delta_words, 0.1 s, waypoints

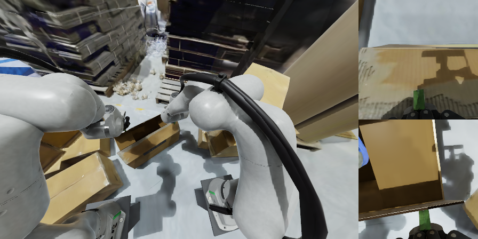R 27 783 492, 1 100 2, 81 -2 59, 0. L -387 791 400, -11 98 14, 72 -2 70, 0. Camera 1163, 8 82 56, 100 -9 0

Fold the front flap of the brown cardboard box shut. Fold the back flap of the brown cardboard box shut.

R left 17 down 37 away 23 tipnear 1 L right 15 down 32 near 18 tipaway 1 ccw 5 tipright 1 close 1
